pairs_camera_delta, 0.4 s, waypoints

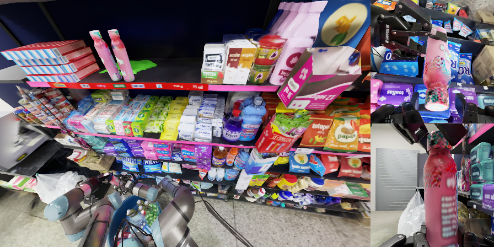R -503 422 876, -95 -15 26, 29 -69 66, 44. L -510 334 789, 2 -4 100, -100 9 2, 58. Camera 1773, -8 -71 -70

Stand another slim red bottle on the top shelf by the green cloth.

R: position x=+0 y=+1 z=+1 rotation rx=-0.1 ry=+0.1 rz=-0.1 grip=-40 | L: position x=+1 y=+0 z=+0 rotation rx=+33.5 ry=-2.7 rz=-0.7
